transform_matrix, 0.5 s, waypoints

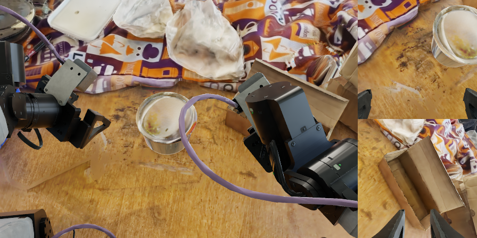R 231 -148 194, 77 -1 -64, 43 -73 53, 24. L 257 188 126, 52 -47 -71, -59 -80 10, 90. Camera -136 -28 760, 53 6 -85, 11 -99 0
right matrix: 0.466 0.432 0.772 0.231 0.685 -0.728 -0.006 -0.148 0.560 0.532 -0.636 0.194; gripper: 0.024
left matrix: 0.617 -0.589 0.521 0.257 -0.368 -0.802 -0.471 0.188 0.696 0.099 -0.711 0.126; gripper: 0.090

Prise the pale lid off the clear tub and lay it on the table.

right matrix: 0.015 0.402 0.916 0.218 0.934 -0.333 0.131 -0.076 0.358 0.853 -0.380 0.146
left matrix: 0.231 -0.897 0.376 0.265 -0.449 -0.442 -0.777 0.132 0.863 0.011 -0.505 0.028
